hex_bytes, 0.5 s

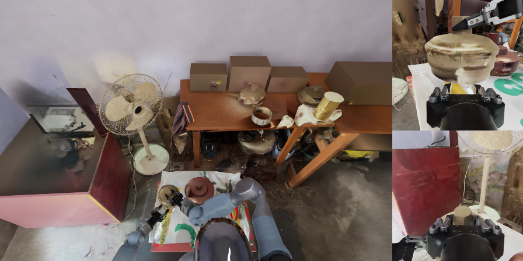R -208 1202 541, -67 36 65, 69 -1 72, 41. L -224 1323 496, 52 32 80, 84 -1 -54, 48. Camera 1379, -1 74 68, 100 1 0

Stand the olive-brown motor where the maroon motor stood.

8167FA7EA7F88067F9FFF83E7FE7FB7F97FC807884
